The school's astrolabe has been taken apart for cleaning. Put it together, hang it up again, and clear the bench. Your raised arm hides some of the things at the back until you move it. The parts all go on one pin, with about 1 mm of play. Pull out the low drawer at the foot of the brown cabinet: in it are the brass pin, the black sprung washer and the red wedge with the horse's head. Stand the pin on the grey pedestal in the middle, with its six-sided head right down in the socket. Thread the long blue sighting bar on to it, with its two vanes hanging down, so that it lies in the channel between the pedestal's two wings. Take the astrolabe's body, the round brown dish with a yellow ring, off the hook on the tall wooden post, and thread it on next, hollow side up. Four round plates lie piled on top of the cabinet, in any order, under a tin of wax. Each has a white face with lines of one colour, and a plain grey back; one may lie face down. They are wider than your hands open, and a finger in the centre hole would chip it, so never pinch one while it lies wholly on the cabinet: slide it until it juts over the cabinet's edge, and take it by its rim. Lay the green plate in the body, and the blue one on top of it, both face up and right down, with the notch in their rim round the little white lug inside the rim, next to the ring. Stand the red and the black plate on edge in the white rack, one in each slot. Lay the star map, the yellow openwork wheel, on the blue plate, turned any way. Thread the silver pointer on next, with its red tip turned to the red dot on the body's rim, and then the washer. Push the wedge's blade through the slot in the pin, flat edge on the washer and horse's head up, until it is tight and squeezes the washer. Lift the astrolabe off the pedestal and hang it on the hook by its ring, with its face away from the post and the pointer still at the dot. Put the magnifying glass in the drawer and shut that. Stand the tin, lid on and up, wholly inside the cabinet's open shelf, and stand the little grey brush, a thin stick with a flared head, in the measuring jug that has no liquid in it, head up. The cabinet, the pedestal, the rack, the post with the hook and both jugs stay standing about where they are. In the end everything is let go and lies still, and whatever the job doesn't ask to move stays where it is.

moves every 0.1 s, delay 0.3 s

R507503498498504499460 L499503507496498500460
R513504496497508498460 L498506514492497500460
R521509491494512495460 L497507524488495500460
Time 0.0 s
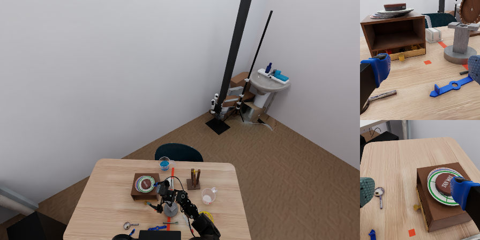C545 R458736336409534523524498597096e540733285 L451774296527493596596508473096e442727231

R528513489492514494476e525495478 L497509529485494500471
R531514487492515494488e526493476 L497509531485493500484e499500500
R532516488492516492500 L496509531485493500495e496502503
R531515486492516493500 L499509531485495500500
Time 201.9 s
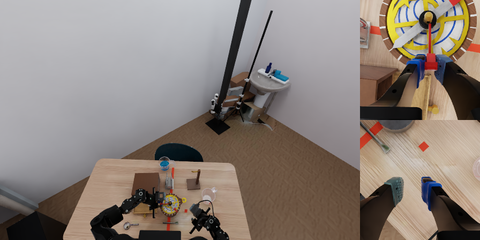C545 R523768314467588534572499570024e568710251 L475767329552585509512503401012e410714291

Le500496503
Le499496503
L499500502
L499499503
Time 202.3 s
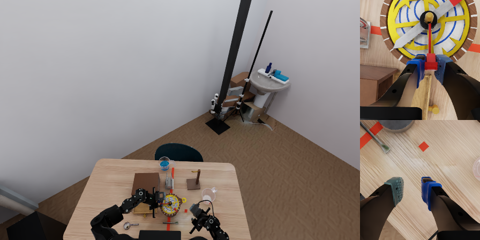C545 R523768314467588534572499570024e568710251 L475768329552585508512503401012e410714291

hold
hold
hold
hold
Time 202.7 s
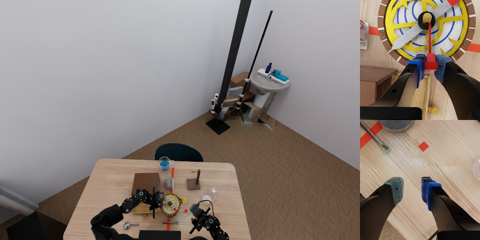C545 R523768314467588534572499570024e568710251 L475768329552585508511502401012e410714292

hold
hold
L500501500500500498490
L500502500501499496490
L501502499
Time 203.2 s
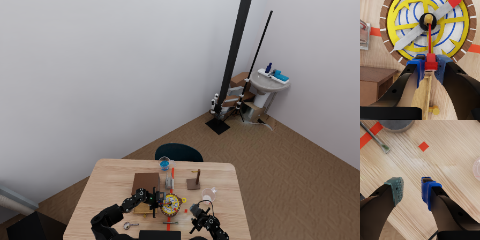C545 R523768314467588534572499570024e568710251 L475767329552585508511503401012e410714292

L502502499
L503501500
L503501500e501497504
Le500496504
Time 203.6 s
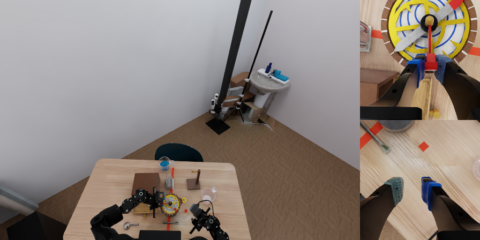C545 R523768314467588534572499570024e568710251 L476768330555583510512503401012e410714292

hold
hold
hold
hold
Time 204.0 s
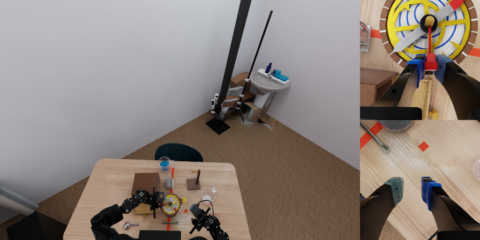C545 R523768314467588534572499570024e568710251 L476768330555583510513503401012e410713292

L504500501
L507500501501501499490
L509499502
L510500502
L509500502
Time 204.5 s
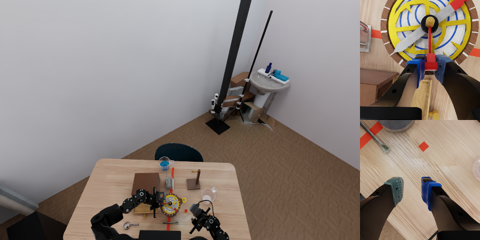C545 R523768314467588534572499570024e568710251 L476768330555583510513503401012e410713293

L509500501
L507500501
L507500501
L506500501
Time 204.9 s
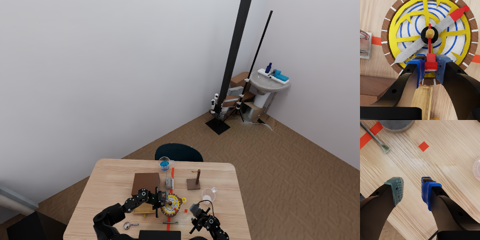C545 R523768314467588534572499570024e568710251 L480768331556582510512504401012e412714294

L507500501
L507501501
L508501501
L505500501
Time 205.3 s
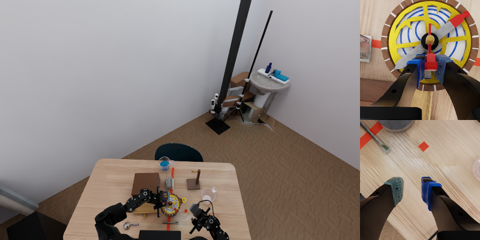C545 R523768314467588534572499570024e568710251 L482768331555583510512504401012e414715295

L503500501
hold
hold
L501500500500500500518
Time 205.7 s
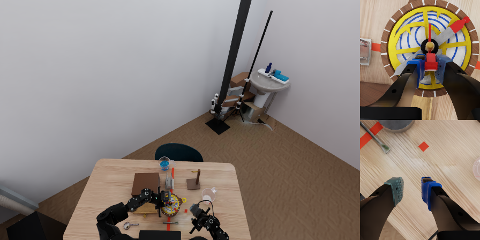C545 R523768314467588534572499570024e568710251 L483768331555583510512504401012e415715296

L501500500501500500518
L501500500501500500514
hold
hold
hold
